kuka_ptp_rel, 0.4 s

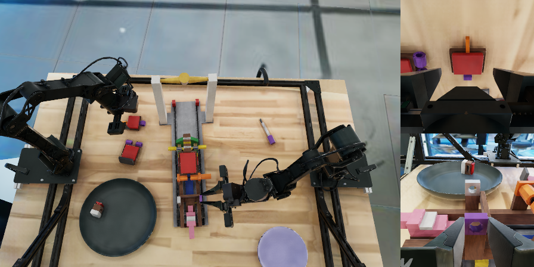R joints 22 108 32 62 17 2, -117 -30 95, -7 96 -25, 100 7 0, 20. L joints 56 87 45 -36 14 51, 183 248 50, -1 -31 -95, 100 -5 0, 77. Camera -307 -1 1037, 40 -1 -92, 1 -100 2

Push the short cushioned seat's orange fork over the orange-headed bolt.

R: GRIP(0.0)
L: PTP_REL {A1 -0.48, A2 1.75, A3 -1.24, A4 3.14, A5 -0.17, A6 -0.67}
